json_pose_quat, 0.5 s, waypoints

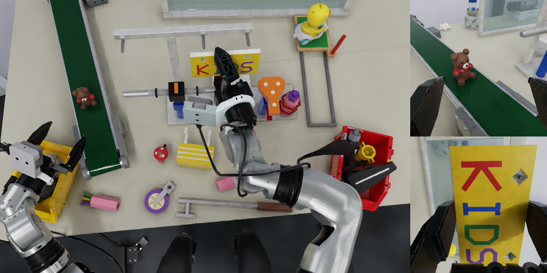R 441 -16 264, 94 30 -15, 15 1 99, 62. L 345 298 159, 90 -40 -16, -40 -92 1, 76. Camera 138 14 821, 28 0 -96, -2 -100 0
{"right": {"position": [0.441, -0.016, 0.264], "rotation": [0.378, 0.457, 0.603, 0.533], "gripper": 0.062}, "left": {"position": [0.345, 0.298, 0.159], "rotation": [0.136, 0.746, -0.154, 0.633], "gripper": 0.076}}

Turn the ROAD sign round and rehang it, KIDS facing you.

{"right": {"position": [0.441, -0.014, 0.270], "rotation": [0.382, 0.455, 0.596, 0.540], "gripper": 0.051}, "left": {"rotation": [0.137, 0.747, -0.154, 0.633]}}
